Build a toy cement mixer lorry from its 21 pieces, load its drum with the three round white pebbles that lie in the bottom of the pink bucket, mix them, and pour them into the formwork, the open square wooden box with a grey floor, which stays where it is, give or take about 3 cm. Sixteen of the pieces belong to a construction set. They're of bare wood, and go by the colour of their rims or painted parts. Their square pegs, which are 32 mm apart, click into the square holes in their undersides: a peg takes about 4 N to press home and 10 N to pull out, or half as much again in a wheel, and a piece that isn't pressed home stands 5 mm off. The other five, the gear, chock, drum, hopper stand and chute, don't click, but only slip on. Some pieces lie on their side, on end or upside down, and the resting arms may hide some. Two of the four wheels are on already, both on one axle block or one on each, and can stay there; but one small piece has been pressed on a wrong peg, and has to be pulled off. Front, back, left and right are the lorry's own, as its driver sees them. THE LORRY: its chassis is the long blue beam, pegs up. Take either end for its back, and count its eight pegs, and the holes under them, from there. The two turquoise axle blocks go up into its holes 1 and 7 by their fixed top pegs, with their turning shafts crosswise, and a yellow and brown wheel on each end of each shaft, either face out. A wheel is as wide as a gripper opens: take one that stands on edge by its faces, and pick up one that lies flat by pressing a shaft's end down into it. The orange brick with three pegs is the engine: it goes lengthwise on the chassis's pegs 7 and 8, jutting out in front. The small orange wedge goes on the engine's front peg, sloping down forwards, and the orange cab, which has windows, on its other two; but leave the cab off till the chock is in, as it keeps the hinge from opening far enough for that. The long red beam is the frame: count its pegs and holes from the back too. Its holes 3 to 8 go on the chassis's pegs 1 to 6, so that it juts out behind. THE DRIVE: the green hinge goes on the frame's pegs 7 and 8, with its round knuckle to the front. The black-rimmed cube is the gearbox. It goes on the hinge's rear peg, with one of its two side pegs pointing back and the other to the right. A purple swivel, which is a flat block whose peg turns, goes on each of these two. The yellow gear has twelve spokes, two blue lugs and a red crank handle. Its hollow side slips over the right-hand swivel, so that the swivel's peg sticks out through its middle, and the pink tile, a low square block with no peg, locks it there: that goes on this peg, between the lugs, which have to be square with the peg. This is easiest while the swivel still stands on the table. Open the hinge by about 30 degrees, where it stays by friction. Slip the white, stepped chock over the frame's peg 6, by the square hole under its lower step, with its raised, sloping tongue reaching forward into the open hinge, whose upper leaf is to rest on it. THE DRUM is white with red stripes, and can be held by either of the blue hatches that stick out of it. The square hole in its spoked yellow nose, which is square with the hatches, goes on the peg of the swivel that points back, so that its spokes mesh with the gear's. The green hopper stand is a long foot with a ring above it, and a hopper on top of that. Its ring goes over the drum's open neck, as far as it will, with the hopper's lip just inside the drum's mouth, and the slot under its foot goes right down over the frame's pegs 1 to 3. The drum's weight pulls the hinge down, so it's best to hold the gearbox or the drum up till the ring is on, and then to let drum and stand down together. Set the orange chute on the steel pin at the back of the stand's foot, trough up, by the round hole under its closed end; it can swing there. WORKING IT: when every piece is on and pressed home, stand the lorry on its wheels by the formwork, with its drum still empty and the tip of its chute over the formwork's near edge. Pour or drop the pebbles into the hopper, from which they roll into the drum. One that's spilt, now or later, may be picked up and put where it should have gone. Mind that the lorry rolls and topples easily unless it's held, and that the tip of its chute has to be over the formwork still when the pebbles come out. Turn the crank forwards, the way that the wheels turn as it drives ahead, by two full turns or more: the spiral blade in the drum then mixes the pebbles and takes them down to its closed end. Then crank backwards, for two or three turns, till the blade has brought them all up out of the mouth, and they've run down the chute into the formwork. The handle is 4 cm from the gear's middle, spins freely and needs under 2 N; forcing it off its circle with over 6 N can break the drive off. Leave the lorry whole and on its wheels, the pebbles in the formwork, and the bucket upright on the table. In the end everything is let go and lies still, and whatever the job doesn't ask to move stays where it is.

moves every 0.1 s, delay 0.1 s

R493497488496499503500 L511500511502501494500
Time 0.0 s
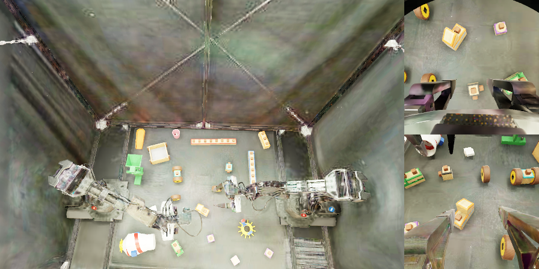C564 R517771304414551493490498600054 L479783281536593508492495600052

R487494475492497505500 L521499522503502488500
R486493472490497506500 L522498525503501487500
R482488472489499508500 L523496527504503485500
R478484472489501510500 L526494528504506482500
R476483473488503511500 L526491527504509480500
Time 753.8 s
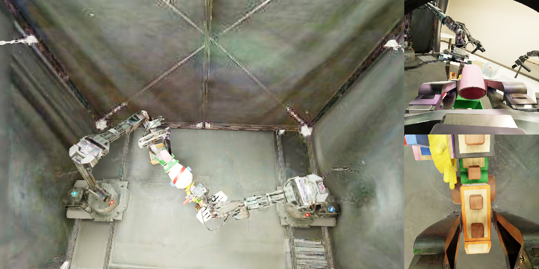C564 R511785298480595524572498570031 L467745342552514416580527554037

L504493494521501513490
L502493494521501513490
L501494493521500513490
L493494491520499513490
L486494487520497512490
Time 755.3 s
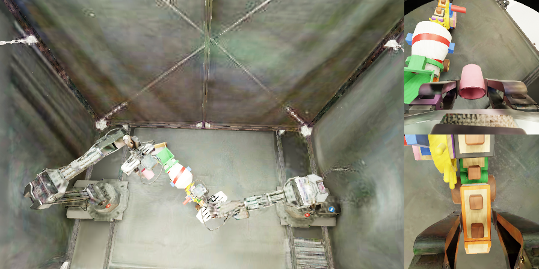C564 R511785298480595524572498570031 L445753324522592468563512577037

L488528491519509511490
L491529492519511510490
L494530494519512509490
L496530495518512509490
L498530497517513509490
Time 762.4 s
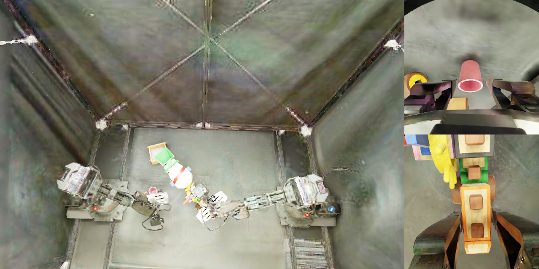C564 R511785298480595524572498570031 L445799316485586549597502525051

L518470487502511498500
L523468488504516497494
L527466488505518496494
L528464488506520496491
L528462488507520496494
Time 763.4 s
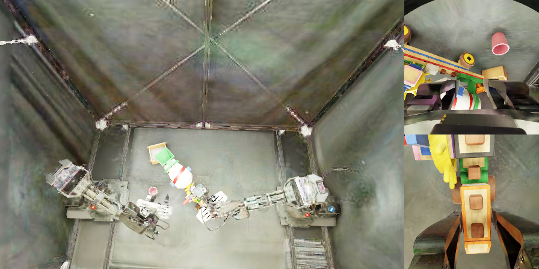C564 R511785298480595524572498570031 L463772307520573565596498473040

L527477483510519494500
L527483482510519494500
L526487481510520494500
L525489478510520495500
L523490478510519496500
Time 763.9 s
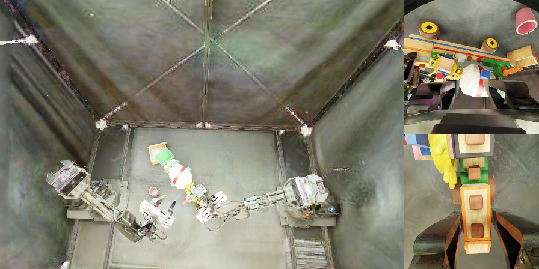C564 R511785298480595524572498570031 L473765301544561566585496447040

L515494484508513498500
L513496487507511498500
L513497488506511498500
L513497487506511498500
L509498491504507499500
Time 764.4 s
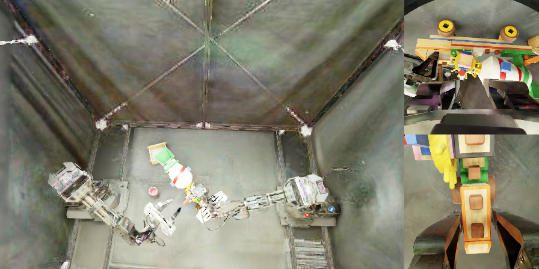C564 R511785298480595524572498570031 L479764296556554563576499435040

L507500495503505499500
L507501499502504499500
L507502501502503499500
L508502502
L508502504
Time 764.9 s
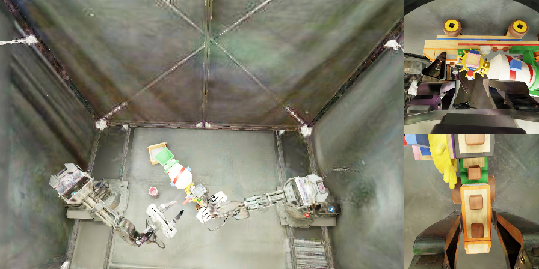C564 R511785298480595524572498570031 L482765294561551561571501429040

L507502505
L505501503
L503500501
L502499500
L502498500
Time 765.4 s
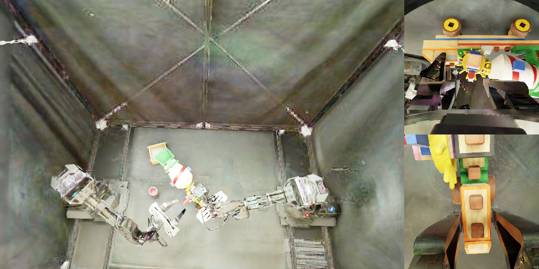C564 R511785298480595524572498570031 L484766295561551561571501429040

L502498500
L502498500
L501498500
L501498500
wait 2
L504501503500501499500
L508504506
L506505506
L504506507
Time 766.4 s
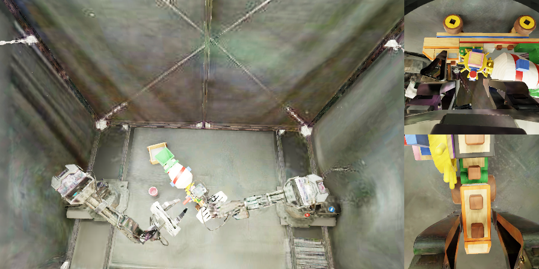C564 R511785298480595524572498570031 L486766297562550561570500429040

L504507506
L504508507
L502506505
L501506505
L502506504
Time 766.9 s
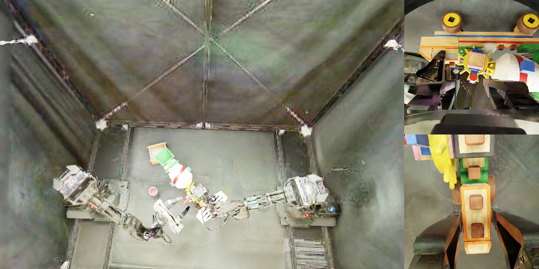C564 R511785298480595524572498570031 L488767299562550561570500429040

L503507506
L503507506
L501505505
L499504503
L498503501
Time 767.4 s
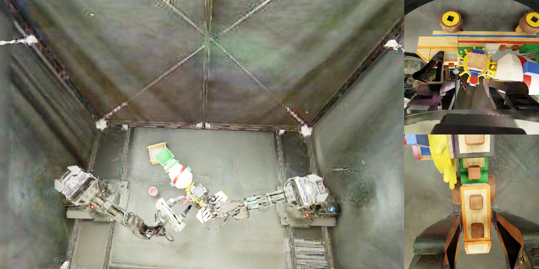C564 R511785298480595524572498570031 L490769300562550561570500429040

L498503501
L498502500
hold
hold
hold
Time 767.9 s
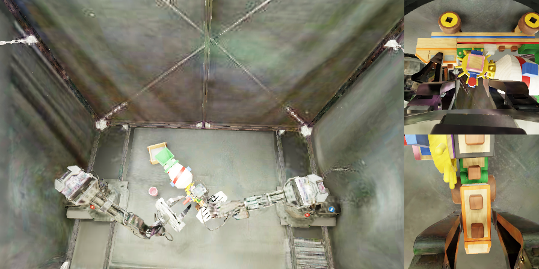C564 R511785298480595524572498570031 L489769301562550561570500429040

hold
L500500500500500500461
L500500500500500500461
L500499500500500500475
L500499500500500500488
L501500500500500500488
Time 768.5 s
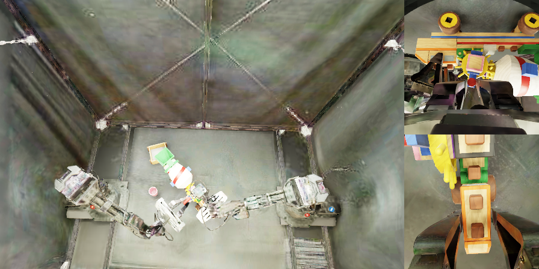C564 R511785298480595524572498570031 L489769301562550561570500429013

L501500500500500500488
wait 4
L503501492499502500490
L507501485499503500490
L511506482
L514510481
L514515484500501500490
L513518488
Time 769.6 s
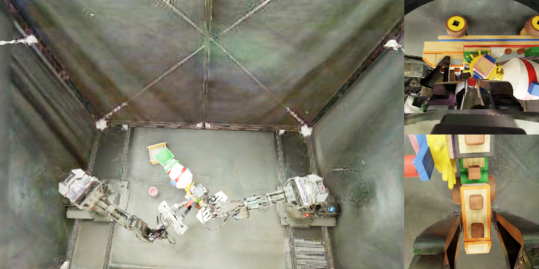C564 R511785298480595524572498569031 L493772297562550561570501428013

L509521493499500500490
L505523497
L501523503500499499490
L498523507500499500490
L494522511
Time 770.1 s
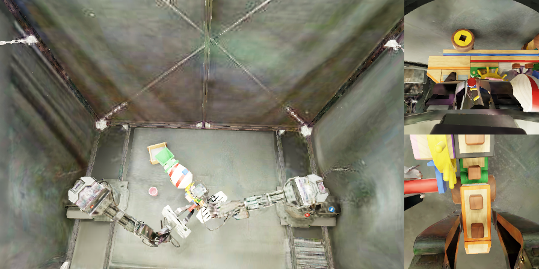C564 R511785298480595524572498569031 L495782295561550561570500429013

L491520514
L487516518501499500490
L485512521
L483506522
L481502523
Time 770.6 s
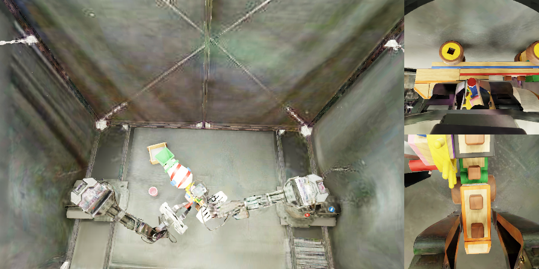C564 R511785298480595524572498569031 L490789301562549561570501429013

L481496522
L482490520
L483484518
L484481516
L489476511
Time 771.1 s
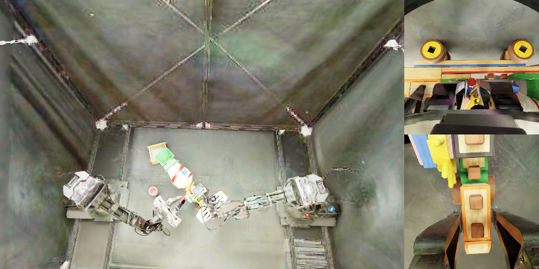C564 R511785298480595524572498569031 L483786308561550561570501429013

L492474506500500499490
L496472500499501498490
L500471496
L505473491499502499490
L508474486
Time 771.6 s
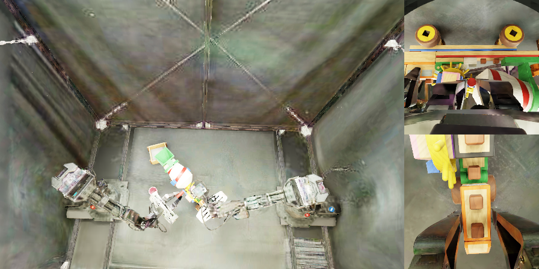C564 R511785298480595524572498569031 L481777309561550561570502429013

L512478481
L515481478499502498490
L518486475499503499490
L518492474
L519499475
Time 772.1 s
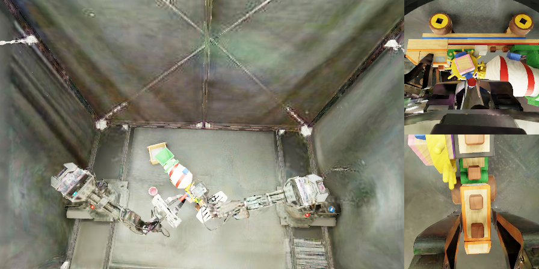C564 R511785298480595524572498569031 L486769304561550561570501429013

L518503476
L517509478
L515512481
L511510485
L508509490499500499490
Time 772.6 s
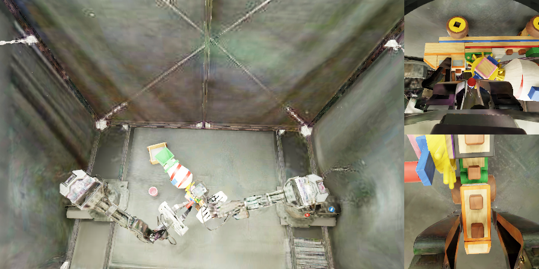C564 R511785298480595524572498569031 L493773296562550561569502428013

L506509493
L505508495
L504508496
L504505497
L503505498
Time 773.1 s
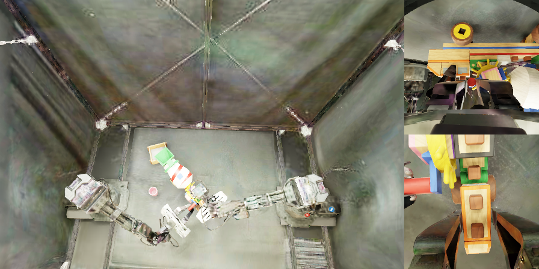C564 R511785298480595524572498569031 L495777295562550561570501428013

L502506499
L502506500500500499490
L501504500
L501502500
hold
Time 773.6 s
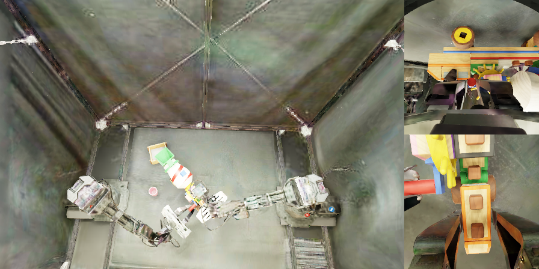C564 R511785298480595524572498569031 L495779295561550561570501429013

hold
hold
hold
hold
L500505500
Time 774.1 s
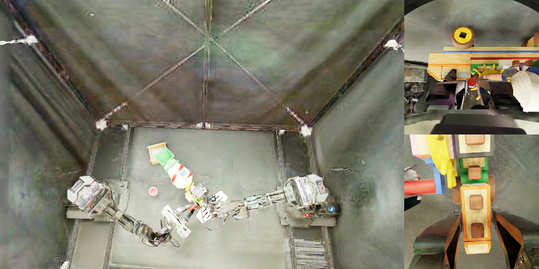C564 R511785298480595524572498569031 L495779295562549561570501429013

L500510500499500501490
L498516504
L496519508500499500490
L492520512
L489518516
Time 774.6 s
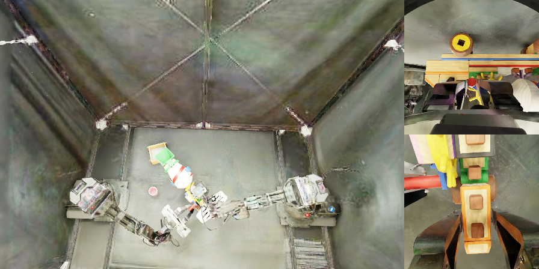C564 R511785298480595524572498569031 L494785297562550561570500429013

L486513519
L484510521500498501490
L484503521
L483499522
L482494522
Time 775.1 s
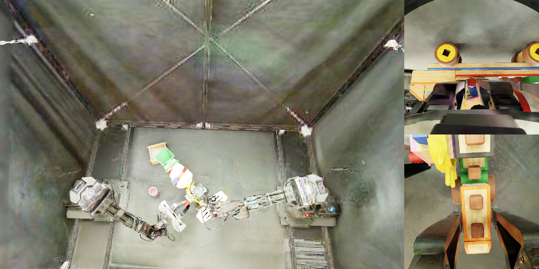C564 R511785298480595524572498569031 L489789302562550561569501428013

L483489521
L484484519
L486479516
L490475511500499499490
L493473506
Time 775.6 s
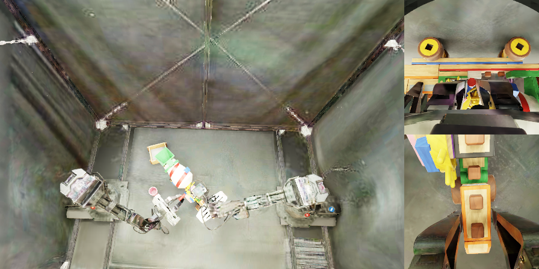C564 R511785298480595524572498569031 L482784309561551561570501429013

L497472500500500498490
L501472496
L505472491499501498490
L509472487
L512476482
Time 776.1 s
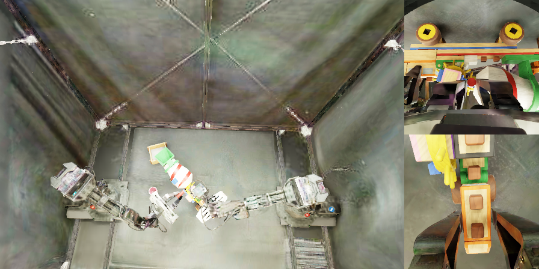C564 R511785298480595524572498569031 L482775309561550561570502429013

L515479478499502498490
L517485477
L518490476
L518497476
L517502477
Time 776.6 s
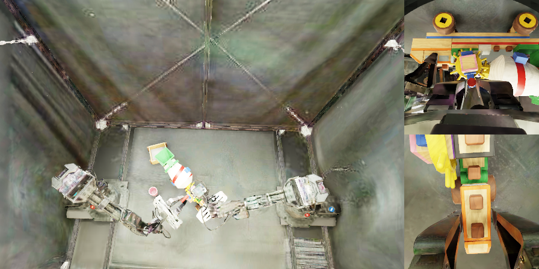C564 R511785298480595524572498569031 L488769301562549561570500428013

L517507478
L515511481
L513514485499500500490
L511516489
L507512492
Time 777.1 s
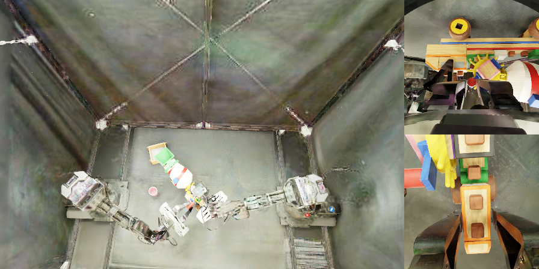C564 R511785298480595524572498569031 L494775296562550561569501428013

L504510496
L503509498499499500490
L502509498
L502507500
L501507500
